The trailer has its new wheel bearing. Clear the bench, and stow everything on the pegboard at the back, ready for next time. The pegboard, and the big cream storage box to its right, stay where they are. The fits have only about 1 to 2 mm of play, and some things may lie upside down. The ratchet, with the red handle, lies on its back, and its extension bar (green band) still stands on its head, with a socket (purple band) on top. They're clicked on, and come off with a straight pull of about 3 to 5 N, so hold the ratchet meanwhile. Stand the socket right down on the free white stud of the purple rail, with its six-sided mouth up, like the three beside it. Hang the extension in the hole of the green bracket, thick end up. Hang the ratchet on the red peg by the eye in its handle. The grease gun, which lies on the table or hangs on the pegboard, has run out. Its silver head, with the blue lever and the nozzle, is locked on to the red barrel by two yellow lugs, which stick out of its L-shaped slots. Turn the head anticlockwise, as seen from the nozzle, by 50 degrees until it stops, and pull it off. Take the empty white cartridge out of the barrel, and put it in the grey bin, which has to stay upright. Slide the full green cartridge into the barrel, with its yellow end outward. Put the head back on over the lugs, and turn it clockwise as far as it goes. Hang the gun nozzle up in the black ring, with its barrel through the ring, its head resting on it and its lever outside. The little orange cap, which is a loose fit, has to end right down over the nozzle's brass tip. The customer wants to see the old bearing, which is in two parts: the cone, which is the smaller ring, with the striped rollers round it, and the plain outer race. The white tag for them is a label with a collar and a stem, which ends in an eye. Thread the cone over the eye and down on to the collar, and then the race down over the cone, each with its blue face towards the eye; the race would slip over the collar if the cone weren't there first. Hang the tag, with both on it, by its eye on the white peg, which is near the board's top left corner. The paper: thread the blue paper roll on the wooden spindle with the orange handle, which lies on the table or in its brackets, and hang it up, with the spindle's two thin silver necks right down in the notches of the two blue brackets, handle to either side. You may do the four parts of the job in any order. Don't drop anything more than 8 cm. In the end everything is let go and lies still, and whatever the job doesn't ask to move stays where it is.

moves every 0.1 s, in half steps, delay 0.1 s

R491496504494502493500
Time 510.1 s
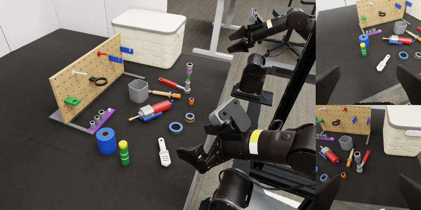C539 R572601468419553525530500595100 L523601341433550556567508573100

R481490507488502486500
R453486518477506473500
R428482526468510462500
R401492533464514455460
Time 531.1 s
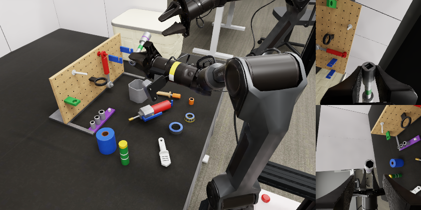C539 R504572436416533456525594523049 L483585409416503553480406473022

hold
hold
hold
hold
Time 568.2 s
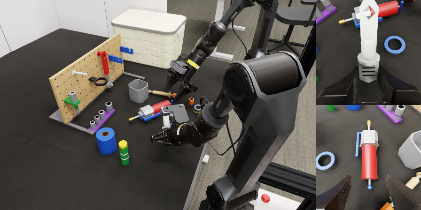C539 R515644438444574464447501585061 L511647386468572561593513533029

R485494508501522498500 L515508513499508506490
R482490519502544493500 L522510521500512510490
R480484521502562489500 L525512525501514512490
R495484520498574484500 L518508516500510508490
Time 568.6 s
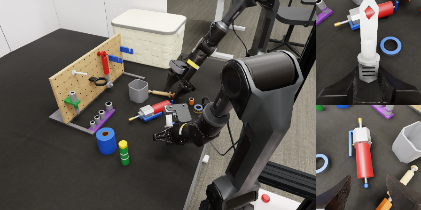C539 R513644441441578478465500594061 L514648388469571564595516528029

R513486518495578479500 L508506506501506506490
R547494505492576469500 L502504501
R572500491490572461500 L502506500
R602504473489566453500 L503508497
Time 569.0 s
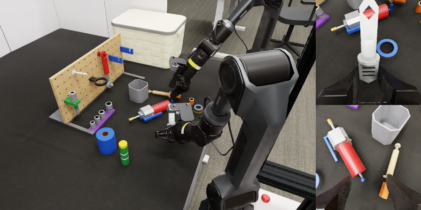C539 R519644444450586501509504600061 L514647390469569565595518527029

R620504460487562448500 L503508495
R622500454488550449500 L503506497
R618498451489540453500 L503504497
R585494459492526467500
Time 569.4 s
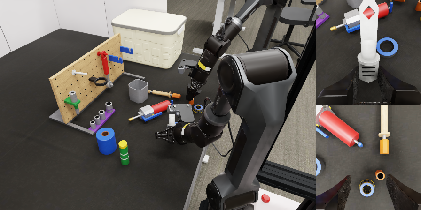C539 R539644439477597508540501592061 L515648389469570565595518526029

R556494470494516477500
R526494479495508489500
R509494485497504497500
R501494487
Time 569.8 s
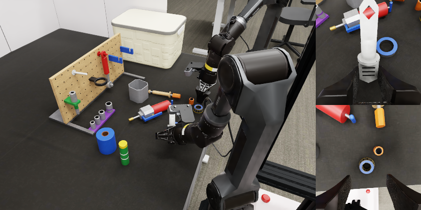C539 R546644436487599508547499588061 L515648389469570565595518526029

R498494490
R498494490
R496496491
R498496492
